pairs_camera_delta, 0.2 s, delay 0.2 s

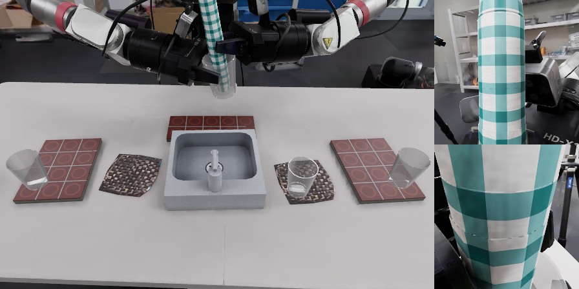R 5 -160 612, 95 28 -13, -29 70 -66, 66. L 0 -201 577, -92 14 -37, -38 -59 72, 32. Camera 600, 0 -72 -69

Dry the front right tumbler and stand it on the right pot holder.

R: position x=+1 y=-3 z=+0 rotation rx=-0.8 ry=-3.7 rz=-4.4 grip=-41 | L: position x=+0 y=+0 z=+0 rotation rx=+1.3 ry=+4.4 rz=+4.4 grip=-32
